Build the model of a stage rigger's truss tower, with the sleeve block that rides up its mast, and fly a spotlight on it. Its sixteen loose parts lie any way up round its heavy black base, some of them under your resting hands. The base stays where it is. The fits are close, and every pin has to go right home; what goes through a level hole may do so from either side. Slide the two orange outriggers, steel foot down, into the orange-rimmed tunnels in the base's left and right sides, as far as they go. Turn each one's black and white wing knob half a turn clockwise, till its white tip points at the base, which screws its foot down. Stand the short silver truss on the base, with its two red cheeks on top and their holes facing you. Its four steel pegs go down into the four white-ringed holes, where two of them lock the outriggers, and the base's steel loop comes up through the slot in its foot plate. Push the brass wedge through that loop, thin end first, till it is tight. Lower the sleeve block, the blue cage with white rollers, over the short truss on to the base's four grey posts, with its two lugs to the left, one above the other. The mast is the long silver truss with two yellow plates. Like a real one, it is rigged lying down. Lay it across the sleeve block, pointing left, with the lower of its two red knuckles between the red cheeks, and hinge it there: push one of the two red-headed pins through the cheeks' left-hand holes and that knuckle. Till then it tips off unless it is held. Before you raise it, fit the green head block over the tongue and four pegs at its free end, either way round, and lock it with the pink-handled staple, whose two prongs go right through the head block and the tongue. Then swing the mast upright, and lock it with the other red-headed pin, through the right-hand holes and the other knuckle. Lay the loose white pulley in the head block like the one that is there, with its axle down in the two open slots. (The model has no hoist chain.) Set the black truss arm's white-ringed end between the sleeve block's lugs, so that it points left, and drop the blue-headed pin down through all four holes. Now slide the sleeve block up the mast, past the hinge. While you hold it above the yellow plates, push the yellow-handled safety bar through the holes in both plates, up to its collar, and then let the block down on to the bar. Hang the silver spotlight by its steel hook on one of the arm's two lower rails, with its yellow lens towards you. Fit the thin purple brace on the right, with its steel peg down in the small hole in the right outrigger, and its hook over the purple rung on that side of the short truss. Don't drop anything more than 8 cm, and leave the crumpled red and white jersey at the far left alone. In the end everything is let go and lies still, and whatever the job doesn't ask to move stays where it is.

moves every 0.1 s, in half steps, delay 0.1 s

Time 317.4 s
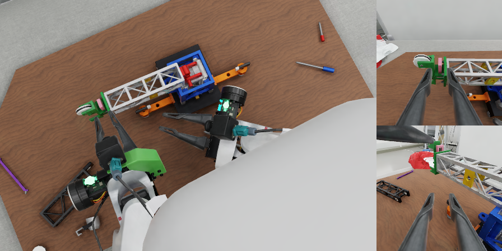C580 R489676282403501525525500597019e563656252 L467663281461525589591500541019e482658200

hold
hold
hold
R500500500506502496522 L501498498500506500500
R500500500513502491522 L504496497500512500500
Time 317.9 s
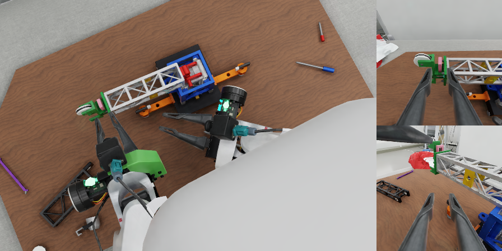C580 R489676282403501526526499597023e563656252 L467663281461525589592500540019e482657200

R502502501523504485513 L504496495500520500500
R504502502529504481500 L507494495500526500500
R502500501532504480500 L505492494499530502500
R501500503532504480500 L505492494500530500500
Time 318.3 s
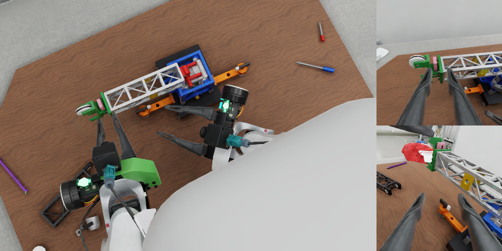C580 R489676282405507529527479594040e564656252 L469662280476525594597500524019e478657197

R500498504531504482500 L505490494500530500500
R499496506531504482500 L506488496502530501500
R497496505532504480500 L506488496502530501500
R495496506532504480500 L506490496502530501500
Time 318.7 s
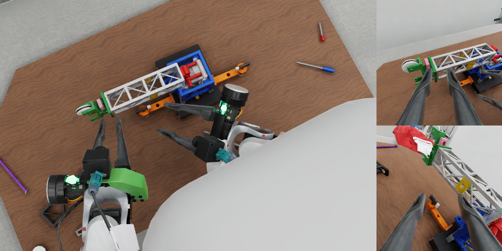C580 R488675283407513534525454585040e565656254 L471661279498525597600500502019e471654195

R495496506532504480500 L504488497501532503500
R496496507534504481500 L504490497499530502500
R496496507533504483500 L504490497500530500500
R495496506530504484500 L505490498500528500500
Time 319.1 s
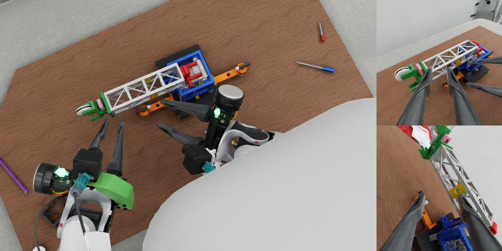C580 R487675284410517540519432571040e565655255 L472659278521525594598501478019e465652195

R496498505519504489500 L500492500502516501500
R496498505516504490500 L502494501502516501500
R496498505522502486500 L504494500500522500500
R496496505521502488500 L504494500500520500500
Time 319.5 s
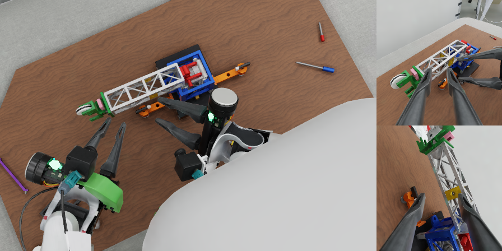C580 R486675285413519546513420558040e564655257 L473657278535525590593501463019e462650196

R496496505519502489500 L504496500500516500500
R496496505519502489500 L504496500500518500500
R496498503519502489500 L504494502500518500500
R496498503515502492500 L502496501500514500500
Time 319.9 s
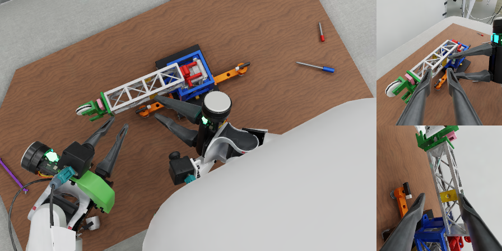C580 R486674286415519550507411546040e563655258 L474656278547525585587501451019e459648198

R496500503513502491500 L504496502500514500500e475480510
R496500503516502490500 L504496502501516498500e471476513
R496498505519502489500 L502496501502518501500
R496498503515502492500 L504496500500514500500
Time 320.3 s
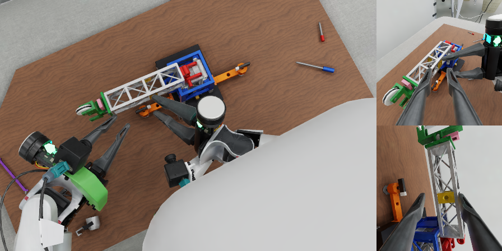C580 R485674287417519553501406535040e562654259 L475656278557525579581501441019e455645201

R496498503515502492500 L504496502500514500500
R497500505519504489500 L504498502500518500500e479478516
R496500505520504487500 L505496503501518498500e477474520
R496500503513502491500 L502496501501512503500
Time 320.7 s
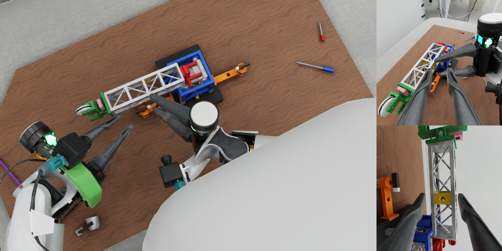C580 R484674288420518557494403523040e560654259 L477655278566525571573501432019e452642204

hold
hold
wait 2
R490502506
R482504514
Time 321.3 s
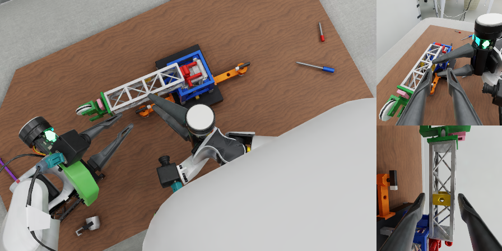C580 R483674288421518558492402519040e559654260 L477655278568525569571502430019e451641205

R480500513
R481502515
R479502516
R482502514
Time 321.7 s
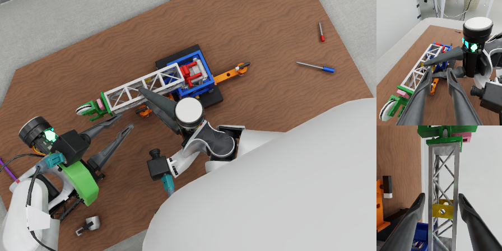C580 R480675291421518558491402519040e555653260 L477655278568525569571502430019e451641205

R492494507496500509500
R498486504492500516500
R504478502489500526500
R508474502486500533500
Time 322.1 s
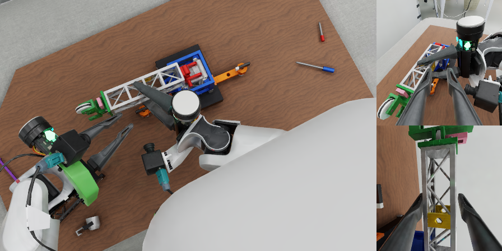C580 R478673293419514558500403523040e552652261 L477655278568525569571502429020e451641205

R510474503484502537500
R511474505484502537500
R513474506483500534500
R514474507485500535500
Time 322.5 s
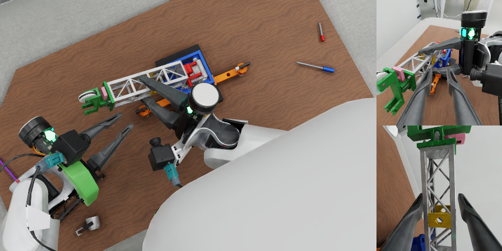C580 R480667293418499557525409534040e554653259 L477655278568525569571502429020e451641205

R517476506485500535500
R517478506485500535500
R520480510485502535500
R520482510485502535500
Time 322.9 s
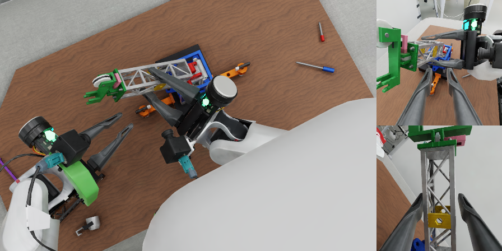C580 R483662295420484558547423543040e556654258 L477655278568525569571502429020e451641205

R522482509485500535500
R524484510485500535500
R524486510485502535500
R522488509485502531500
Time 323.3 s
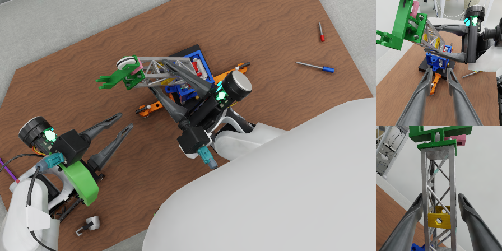C580 R487658297426470560564443551040e556655256 L477655278568525569571502429020e451641205

R516494508490502520500
R514496507493500519500e495504484
R517496506489500522500e493504483
R519496507489502523500
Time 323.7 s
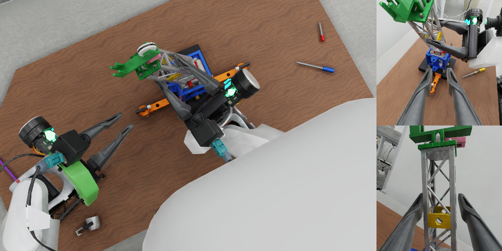C580 R490656298432463563573459555040e555655253 L477655278568525569571502429020e451641205

R512496503494502513500
R509500504495500511500
R513498506493500514500
R513498506492502516500
